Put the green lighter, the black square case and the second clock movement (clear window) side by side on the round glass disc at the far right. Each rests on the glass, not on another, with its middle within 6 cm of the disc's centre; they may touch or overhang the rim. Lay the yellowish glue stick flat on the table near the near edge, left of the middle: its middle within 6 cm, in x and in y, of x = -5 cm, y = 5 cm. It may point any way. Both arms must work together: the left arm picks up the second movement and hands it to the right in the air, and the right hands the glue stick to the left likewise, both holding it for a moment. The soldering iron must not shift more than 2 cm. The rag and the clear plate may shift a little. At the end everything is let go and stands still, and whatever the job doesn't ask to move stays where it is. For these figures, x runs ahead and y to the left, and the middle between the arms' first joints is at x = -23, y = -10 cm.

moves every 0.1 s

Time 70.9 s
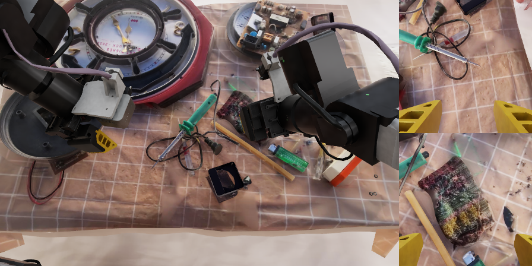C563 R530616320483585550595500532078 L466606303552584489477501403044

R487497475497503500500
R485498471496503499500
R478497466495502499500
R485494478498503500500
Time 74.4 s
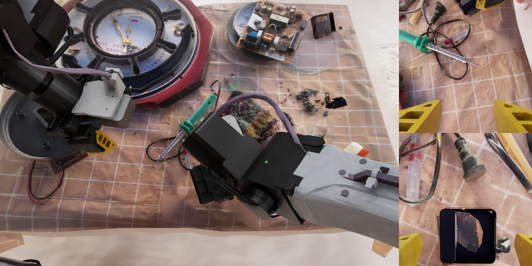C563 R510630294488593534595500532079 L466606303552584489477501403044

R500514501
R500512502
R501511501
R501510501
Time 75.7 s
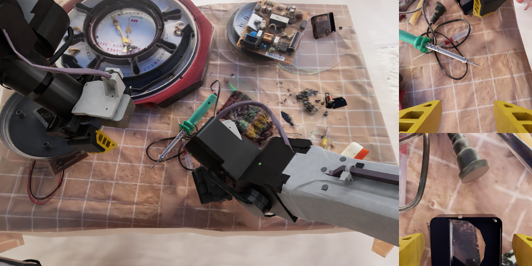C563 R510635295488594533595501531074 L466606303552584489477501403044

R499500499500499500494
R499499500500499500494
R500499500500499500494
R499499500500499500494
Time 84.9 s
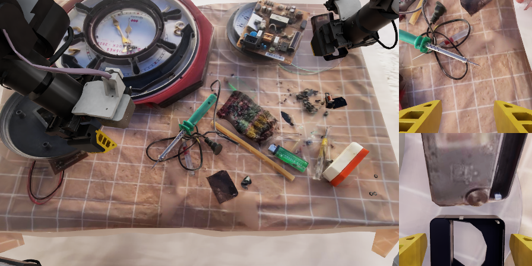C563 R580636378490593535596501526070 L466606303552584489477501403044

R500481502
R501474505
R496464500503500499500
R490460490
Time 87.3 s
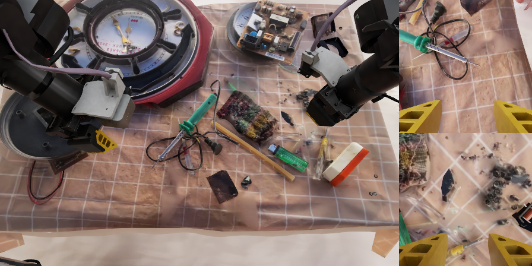C563 R557623324482597518574501567034 L466606303552584489477501403044

R485492473502490499500
R484496467501489499500
R482497462501487499500
R485495472502490499500
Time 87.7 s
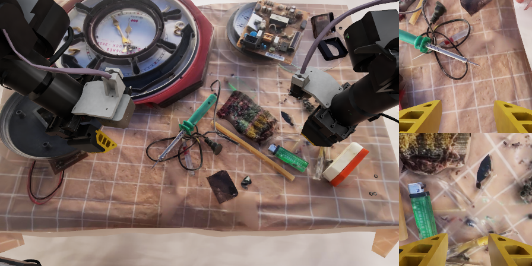C563 R553623315481597515568501574033 L466606303552584489477501403044

R488498477502492500500
R490502480501494500500
R490503481501494500500
R490501485502495500500
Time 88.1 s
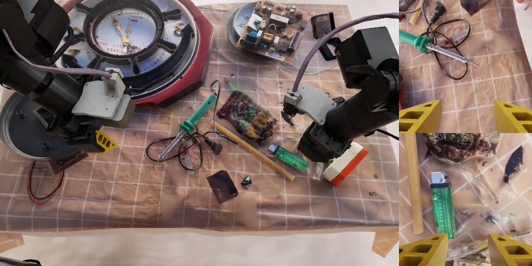C563 R550625308481597513562502578033 L466606303552584489477501403044

R491499487502496500500
R493498489502497500500
R494498491502497500500
R495498492503497500500
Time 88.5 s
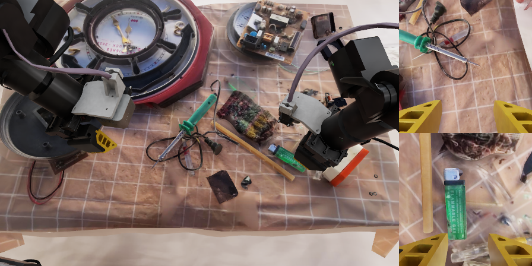C563 R548627305481597512560502580033 L466606303552584489477501403044

R494498491503497500500
R494498491502498500500
R496497494
R497496497
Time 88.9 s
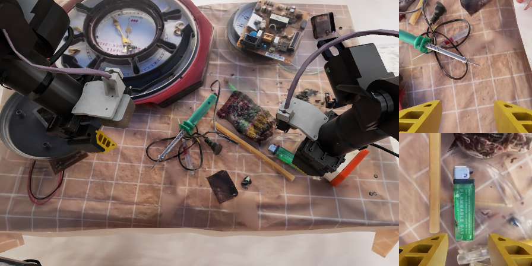C563 R547628303481597511558502581033 L466606303552584489477501403044

R498495498
R498495498
R498495498
R498495498
R498496499
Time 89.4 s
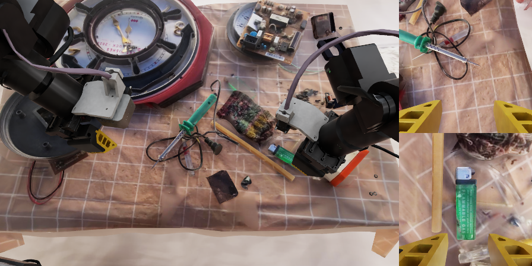C563 R547627302480597512558502582033 L466606303552584489477501403044

R499498499
hold
hold
hold
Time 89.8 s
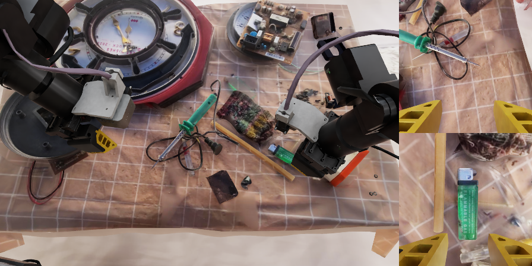C563 R546626302480597513558501581033 L466606303552584489477501403044

hold
R500509501
R499517501
R499521499
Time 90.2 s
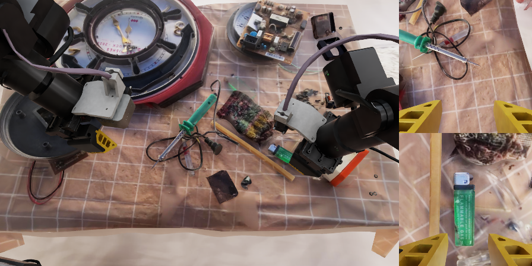C563 R546628303479597516558499581033 L466606303552584489477501403044

R500523496497500499500
R501523496496500499500
R501521497496500498500
R500518497496500499500
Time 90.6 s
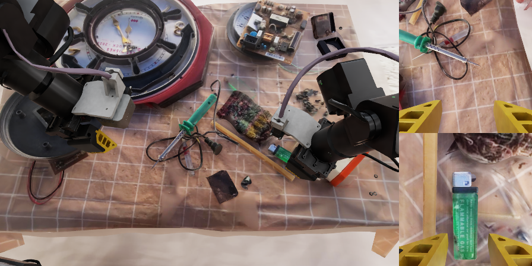C563 R545633303480597516558499581033 L466606303552584489477501403044

R500516497497500499500
R501513497497500499500
R501510497497500499500
R501508498497500499500
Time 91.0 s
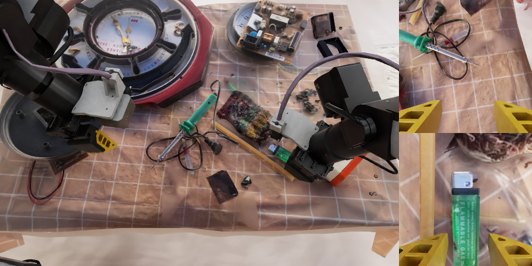C563 R545635303480597516558499581033 L466606303552584489477501403044

R501508498497500499500
R501508498497500499500
R501507498497500499500
R501505498
R500502499
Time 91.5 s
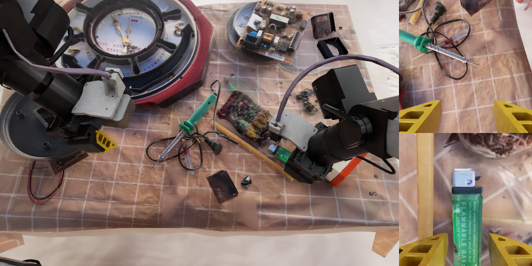C563 R546637302480597514558500581033 L466606303552584489477501403044

hold
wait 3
R500500500500500500495
R500500500500500500495
R500500500500500500492
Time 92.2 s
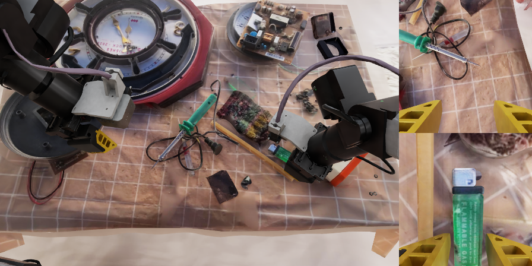C563 R546637302481597513558500581028 L466606303552584489477501403044

R500500500500500500492
R500500500500500500492
R500500500500500500492
R500500500500500500495
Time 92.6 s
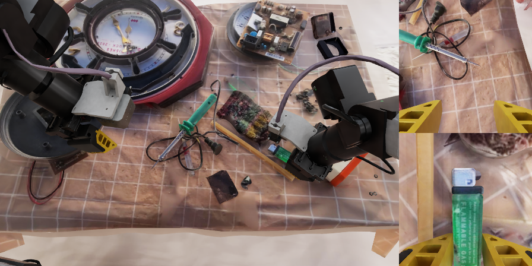C563 R546637302481597513558500581022 L466606303552584489477501403044

R500500500500500500495
R500495500500500500506
R500490500
R500480501500501500500
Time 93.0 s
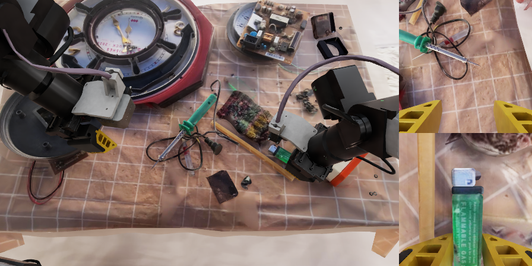C563 R546637302481597513558501581022 L466606303552584489477501403044

R499469504502503500500
R498458513505510501500
R498450521508516502500
R503451531508520502500
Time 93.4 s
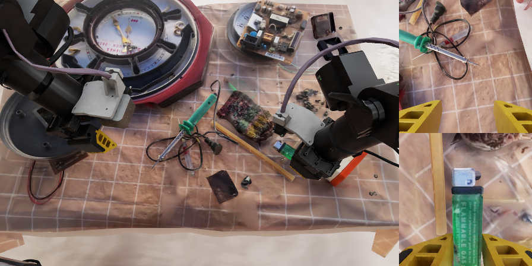C563 R546628301483598510565503576022 L466606303552584489477501403044

R508454539507521502500
R507467532506516501500
R506481521504510501500
R504492508501505500500
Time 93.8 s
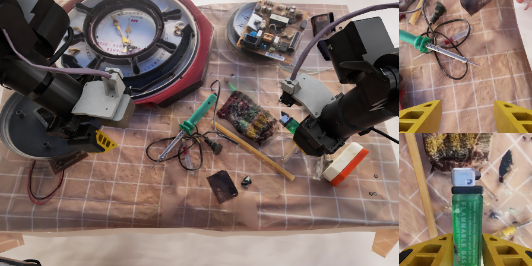C563 R547620308484597516575501567022 L466606303552584489477501403044

R504493507501503500500
R503492508502503500500
R503491509503502501500
R502493507503502501500
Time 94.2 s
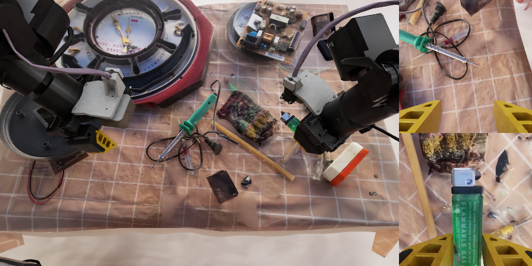C563 R548619309485597517576501565022 L466606303552584489477501403044

R501496504
R500497502
R500497502
R500497502
R500498502
R500498501
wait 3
R504501514500504500500
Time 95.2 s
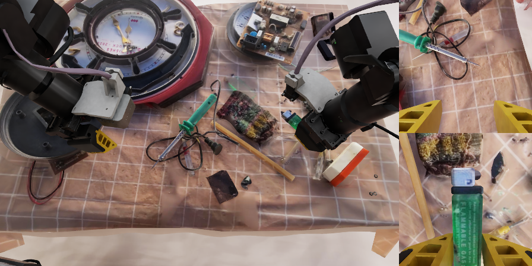C563 R548619310485597518577500564022 L466606303552584489477501403044

R508503528500509500500
R507504526500508500500
R509510526497510500500
R510510530496512500500
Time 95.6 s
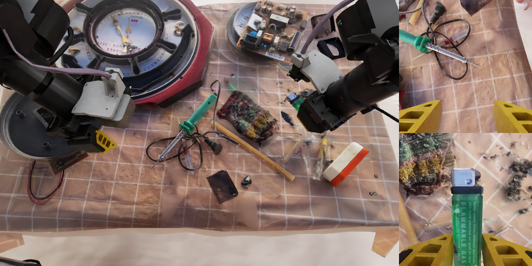C563 R551618320486596522583500556022 L466606303552584489477501403044

R512509539497514500500
R508509524497510499500
R509508524497510499500
R510507529497512500500
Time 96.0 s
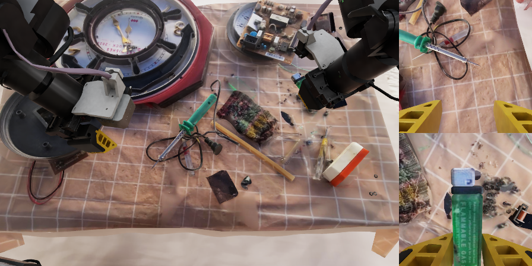C563 R554617332488596524589500546022 L466606303552584489477501403044

R513507537496515500500
R510510522495511500500
R509510523496511500500
R509508527496512500500
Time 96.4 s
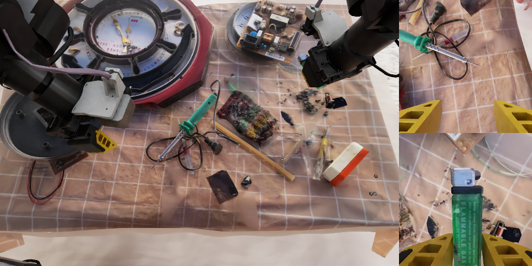C563 R557616343490596525594500535022 L466606303552584489477501403044

R512507537496515500500
R509510523496511499500
R510513524496511499500
R510514528496512500500
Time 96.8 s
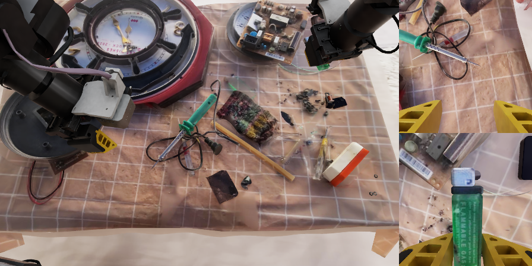C563 R560615353493596527597500523022 L466606303552584489477501403044

R513516537496515500500
R513525532495516500500
R511532528496515500500
R507528515496511499500
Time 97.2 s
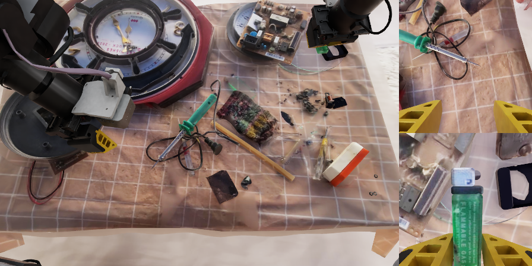C563 R564619365496596527600501509022 L466606303552584489477501403044

R505528506495508499500
R503526503496506499500
R502528503496504500500
R502531502496503500500
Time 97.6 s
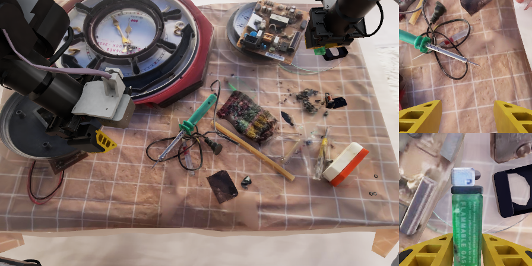C563 R565622367498596527600501504022 L466606303552584489477501403044

R502532499496502499500
R501533497495501499500
R501532491493501499500
R501535489492501499500
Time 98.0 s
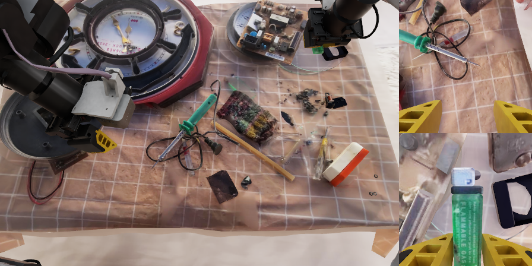C563 R565624370498595530600501502022 L466606303552584489477501403044

R501537489492501499500
R501537489492500499500
R501538488492500499500
R501538488492500499500
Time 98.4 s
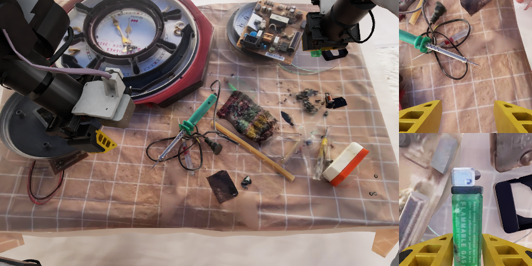C563 R565627370498595530600501502022 L466606303552584489477501403044

R501537488492500499500
R501535489492500499500
R501532488492500499500
R501529488493500499500
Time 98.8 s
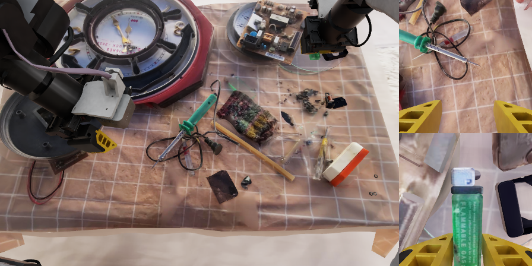C563 R565629370498595530600501502022 L466606303552584489477501403044

R501528488493500499500
R501527488493500499500
R501525489493500499500
R501522491494500499500
